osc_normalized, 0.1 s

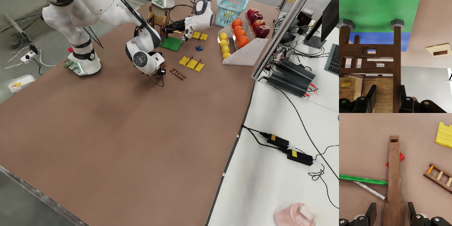R 417 -362 28, -7 61 -79, 94 31 16, 48. L 275 -24 132, -90 -10 -42, 11 -99 0, 37. Camera 861 -1141 862, -23 53 -82, 88 47 6

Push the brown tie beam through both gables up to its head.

[-0.002, -0.001, -0.003, -0.006, 0.000, 0.001, -0.08, 0.000, 0.000, 0.000, 0.000, 0.000, 0.000, 0.43]
